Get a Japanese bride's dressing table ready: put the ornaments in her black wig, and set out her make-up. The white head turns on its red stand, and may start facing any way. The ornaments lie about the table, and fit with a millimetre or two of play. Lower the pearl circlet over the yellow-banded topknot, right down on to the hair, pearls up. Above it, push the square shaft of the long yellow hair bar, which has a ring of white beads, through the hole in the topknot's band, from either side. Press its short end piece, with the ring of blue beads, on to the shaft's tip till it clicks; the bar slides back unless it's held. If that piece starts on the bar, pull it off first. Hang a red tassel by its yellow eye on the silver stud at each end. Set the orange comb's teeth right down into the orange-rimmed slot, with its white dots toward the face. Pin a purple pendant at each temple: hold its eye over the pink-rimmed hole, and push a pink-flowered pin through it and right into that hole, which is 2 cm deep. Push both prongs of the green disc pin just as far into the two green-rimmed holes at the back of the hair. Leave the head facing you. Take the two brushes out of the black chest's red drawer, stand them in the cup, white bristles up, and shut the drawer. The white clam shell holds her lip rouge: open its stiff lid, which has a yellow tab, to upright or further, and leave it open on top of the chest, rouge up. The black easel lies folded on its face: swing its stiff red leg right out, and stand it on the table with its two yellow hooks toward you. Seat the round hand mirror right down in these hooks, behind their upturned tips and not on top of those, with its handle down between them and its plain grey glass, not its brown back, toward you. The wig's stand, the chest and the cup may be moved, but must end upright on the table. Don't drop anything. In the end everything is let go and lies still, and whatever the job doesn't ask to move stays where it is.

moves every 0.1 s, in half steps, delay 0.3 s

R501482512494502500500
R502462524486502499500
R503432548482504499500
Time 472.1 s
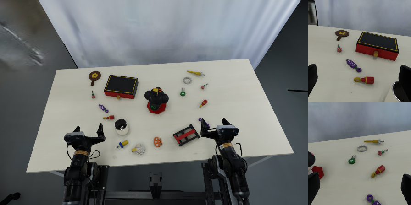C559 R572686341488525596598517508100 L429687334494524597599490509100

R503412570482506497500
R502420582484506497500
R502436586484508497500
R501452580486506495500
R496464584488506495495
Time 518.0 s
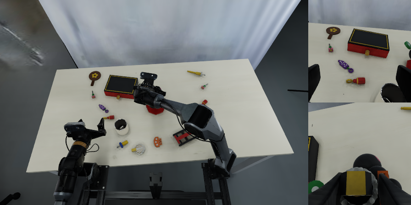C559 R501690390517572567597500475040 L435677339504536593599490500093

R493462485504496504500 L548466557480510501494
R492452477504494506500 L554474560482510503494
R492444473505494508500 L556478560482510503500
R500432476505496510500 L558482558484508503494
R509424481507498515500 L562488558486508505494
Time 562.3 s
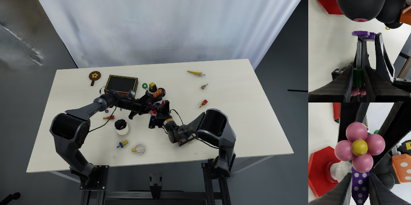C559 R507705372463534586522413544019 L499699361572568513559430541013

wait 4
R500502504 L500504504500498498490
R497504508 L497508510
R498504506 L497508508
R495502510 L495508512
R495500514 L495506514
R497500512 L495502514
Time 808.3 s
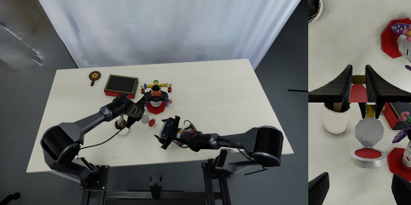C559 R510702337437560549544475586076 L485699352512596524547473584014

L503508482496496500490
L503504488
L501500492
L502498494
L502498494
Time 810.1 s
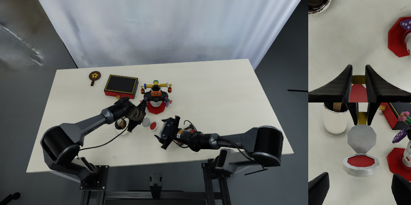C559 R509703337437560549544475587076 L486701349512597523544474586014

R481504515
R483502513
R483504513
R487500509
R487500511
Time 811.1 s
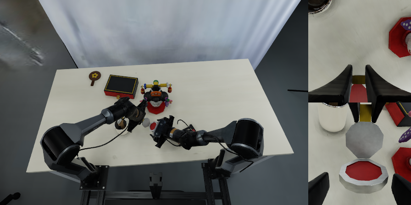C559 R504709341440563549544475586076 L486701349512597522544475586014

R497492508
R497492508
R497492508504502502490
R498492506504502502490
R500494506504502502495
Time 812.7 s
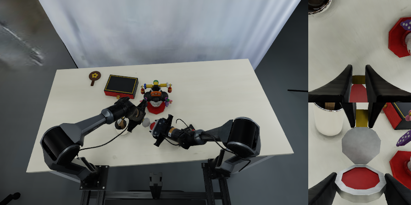C559 R502709343439561551545474585056 L486701349512597522544475586014

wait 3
R502498500502498504490 L498498502496500496490
R502494500504498506490 L496496504495502490490
R502490500505496508490 L496494504493504485490
R502488500505496510490 L496494504491504483490
R504488500505496510490 L498494504491504481490
R504488500507496511490 L498494504491506481490
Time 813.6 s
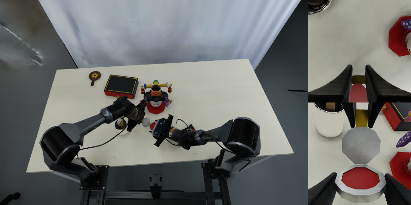C559 R502708343437559551546474585056 L486701349515597521544475586014

R504488500507496511490 L498492504491506481490
R504488500507496511490 L498492504491506481490
R504488500505496510490 L498494504491504481490
R502490500505496510490 L498494504491504483490
R502492500505496510490 L498496502489506483490
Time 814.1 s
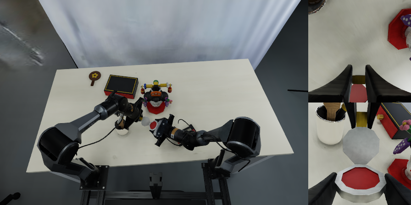C559 R502706343432552552546474585056 L485699350527595514544475586014

R504490500505496512490 L498496502489506483490
R504492500503498508490 L500498504493504487490
R504496498 L500502506496502494490
L497504508
L497504508
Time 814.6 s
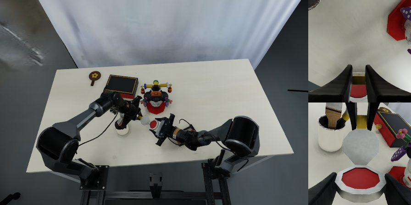C559 R502704343427545552545474585056 L485697350538592508544474586014

L497504508
L497504508
L496502506
L496500506
L496502504
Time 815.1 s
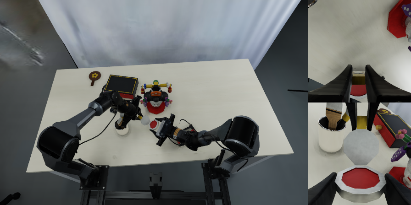C559 R503704343427544552545474586056 L485697350540591506544475586014

L496502504
L496502502
L496502502
L496502502500498500506
L498502500
L500502500500500500514
L500500498500500502506
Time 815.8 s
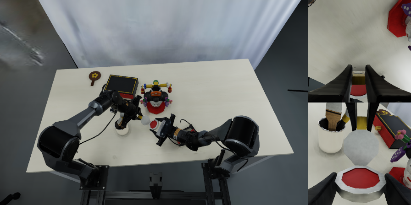C559 R503703343426543552545475585056 L485697350541591506545475586014

L502500496503500508505
R496496504 L509496493507500513500
R496496502 L513494493511498519500
R496496502 L514488495516494523500
R494496502 L512484497518494525500
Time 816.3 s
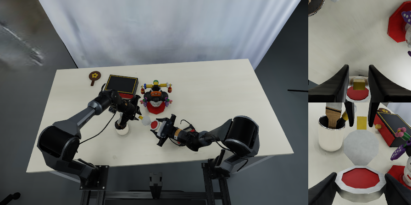C559 R503704343427544552545475585056 L483698351536593506544477587023

R496496502 L510482497520492525500
R496496502 L510482497520494525500
R496498502 L510480497520494527500
L510482497518494523500
L509484493515496521500
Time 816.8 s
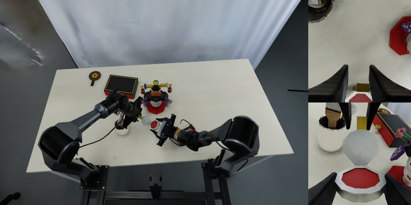C559 R503704343427543552545474585056 L483699351516597517544478587023

L509492491507498513500
L509496489504500506500
L511498489500502502482
L513498489500504500482
L513496489500504500493
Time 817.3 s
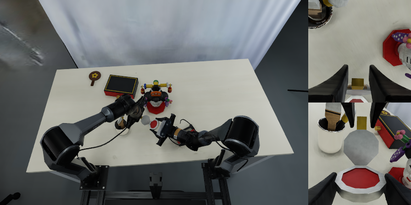C559 R503703343426543552546474585056 L483696352502596526543475587023

L513496489500504500493
L511498491500504500493
L511498491
L511498493
L509498493
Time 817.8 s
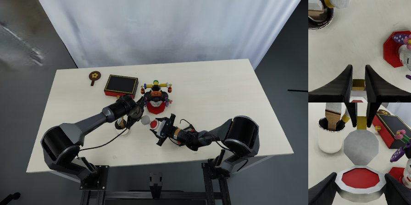C559 R503703343426543552545474585056 L483696351501596527543475587013

L508498495
L508498495
L508498495
L506498496
L506498496
L506498496
L506498496
R502500500500500500507 L506498496
L506498496
L506498496
L506498496
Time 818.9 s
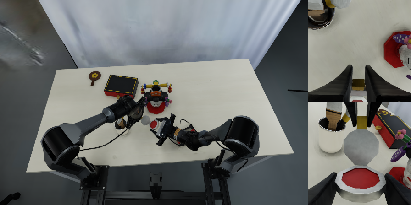C559 R503704343426543552545475586056 L483696351500596527543476587013

L506498496
R502500500502500500514 L506498496
R502500500502500500510 L506498496
R508496497500500500513
R515494493500500500508 L491498509
R525490484500500500507 L491498511
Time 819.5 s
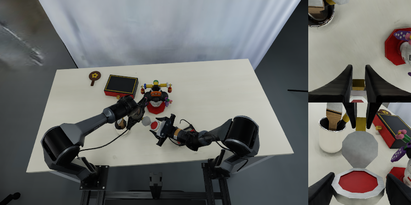C559 R503704343426543552545475586064 L484696350501596526546476586013

R532494478 L491498509
R534500476 L493498508
R530504478496500494500 L496498506
R525506480496500494500 L498500504
R523506482496500496500 L498500504
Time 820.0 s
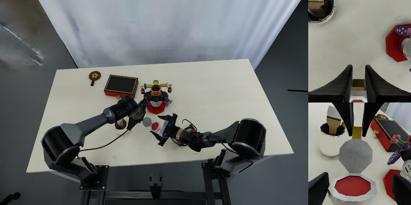C559 R505700341425540552546474585077 L485696349502597526546476586013

R523508482
R523508482
R521508481496500494500
R517510483496500494500
R515512487496500494500
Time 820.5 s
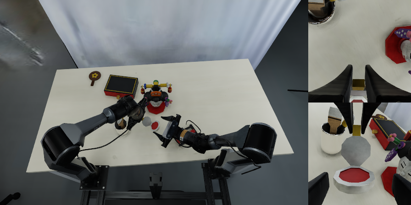C559 R509698339425540553546474585077 L484696350502597526545476586013

R513514491
R511514491
R509514491
R509514491
R507512492
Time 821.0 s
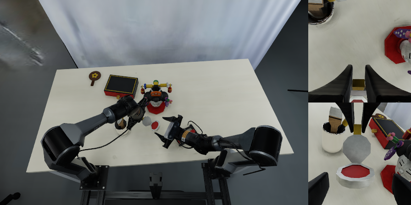C559 R510697338426541553546474585077 L484696350502596526545476586013

R504506496
hold
hold
hold
hold
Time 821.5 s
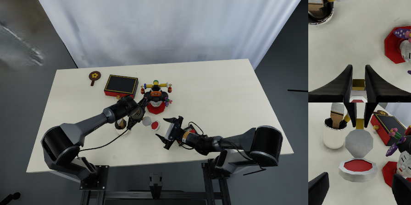C559 R511699337426543552546474585077 L484696350502596526545476586013

L489476511506508498490
L480454523512514497490
L468424534522522496490
L461404539528528496490
L460404551530530500490
L460412561528532506490
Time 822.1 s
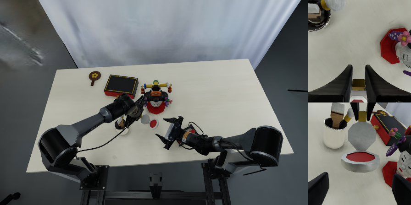C559 R511699337426543552546474585077 L482692352504595530548472583013

L467444572519530513490
L473468576511528517490
L481488569505524516490
L479504569501522518490
L475510572499522520490
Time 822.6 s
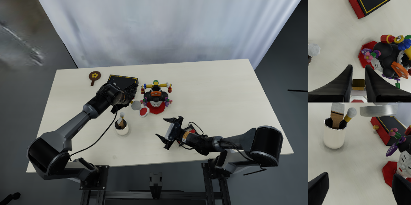C559 R511699337426543552546474585077 L472676365508588546564460566013

L475512574499522520490
L471514572499522520490
L467516572499520518490
L465516570497520518490
L461520568497520516490
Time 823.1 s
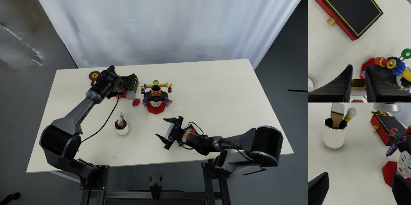C559 R511699337426543552546474585077 L466677383502588547580470552013

L457522565497520516490
L458522561497520516490
L459522565497520516490
L459524567497520516490
L464524562497518514490
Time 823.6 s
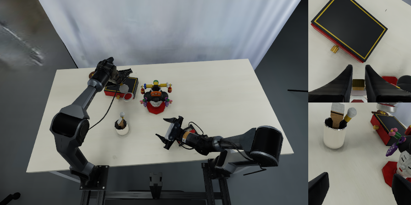C559 R511699337426543552546474585077 L457681396498588547588480542013

L474526564499518512490
L483528571499518510490
L491526570501518508490
L499528572503518508490
L503530572504518506490
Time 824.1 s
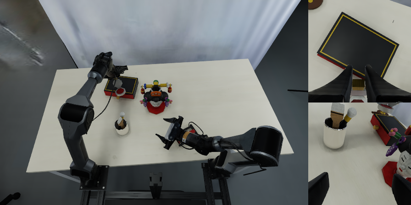C559 R511699337426543552546474585077 L448686411494588547595491529013

L505528571504516506490
L507520551504512504490
L506520536502510502490
L506520530502508502490
L504518530502508502490
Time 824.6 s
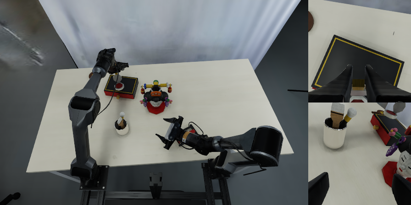C559 R511699337426543552546474585077 L447693425494587550598496519013

L504516528502506500490
L504512524502506500490
L505508518
L505508514
L505510512502502498490
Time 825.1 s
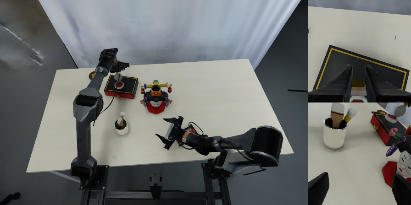C559 R511699337426543552546474585077 L447698431494586550599499514013

L505512510
L507512511502504498490
L505508508
L506504504
L506502504
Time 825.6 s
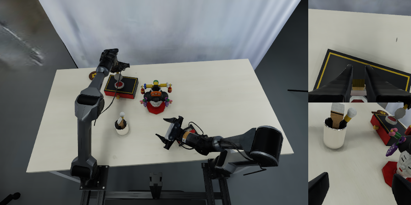C559 R511699337426543552546474585077 L447700433494586551599500513013

L506500504
L506500504
L506500502
L506498502
L504496504
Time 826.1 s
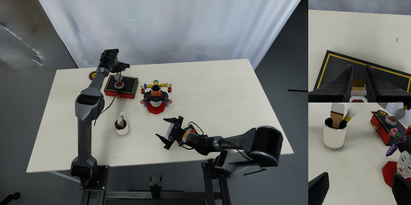C559 R511699337426543552546474585077 L447701433494586551599500511013

L502498502
hold
hold
hold
hold
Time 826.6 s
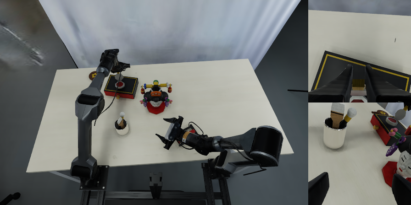C559 R511699337426543552546474585077 L447701434496586552599499511013

L502506500
L504512500
L506514500
L504516498
L502514494
L500512494
L500510494
L502508496
L502506496
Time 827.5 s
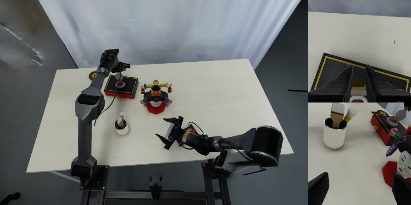C559 R511699337426543552546474585077 L448701434496585552599498511013

L500504498
hold
hold
hold
hold
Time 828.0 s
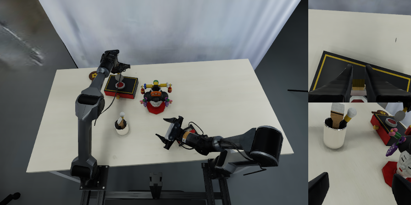C559 R511699337426543552546474585077 L447702434496586551599498511013

R515496521500508502500 L502500500500500500506
R531490544500518502500
R546484561500526502500 L500500500500500500514
R552482566500530502500 L500500500500500500506
R550480566500528502500
R552476566502528502500 L498496498500500500506
R556472566502530502500 L498494496500500500508
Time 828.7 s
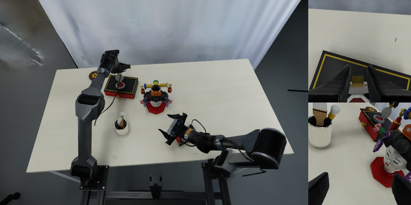C559 R517697344432543560554475580077 L448702434496586551599498511020

R556472562502530504500 L498492494500500500505
R562472560502530502500 L503480484
R566470559504530502500 L507470478500502500500
R568470555504530502500 L510462475
R571470551504530502500 L524460466500506502500
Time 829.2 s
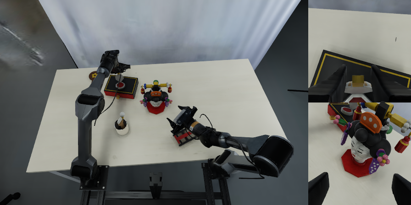C559 R529695356446543572570476567077 L448702433496586551599498511028

R575470547504530502500 L535464456496510502500
R575470545504530502500 L543466451496512502500
R576470539504530502500 L550468443494516504505
R576468533504528500500 L554470438494518504505
R580468531504528500500 L559472434494518504500
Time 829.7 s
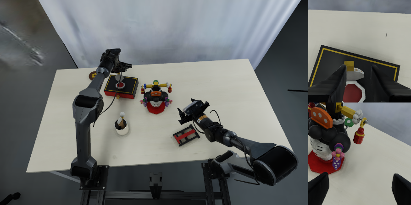C559 R544691366463542583584477549077 L452695428498585552600498508028

R557476524504520500500 L541482451494514502500
R555476520504520500500 L538484446494514502500
R563472516504522500500 L540484439494516502500
R577468517504528500500 L545480429492518501500
R555474514504520500500 L538484446494514502500
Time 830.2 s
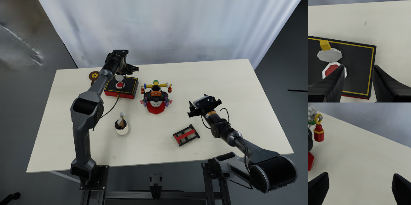C559 R559687371480542589592477532077 L464688418502586551600499497032

R547478511504516500500 L536484442494514502500
R547478511504516500500 L537486434494516502500
R551476510504518500500 L541484423494520504500
R536478508504512500500 L532488442494514502500
R520482507504506500500 L530490438494514502500
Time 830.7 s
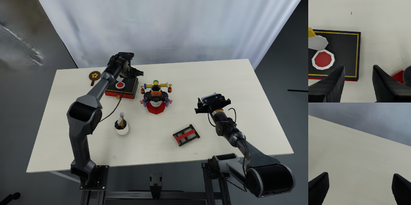C559 R571685373493541591596477518077 L472684407507587549599500487032

R508484507 L531492430492516501500
R503486508 L536490418492520503500
R503486508 L526492440494516502500
R503484508 L534502444492518503505
R504488506 L544512443492520503505
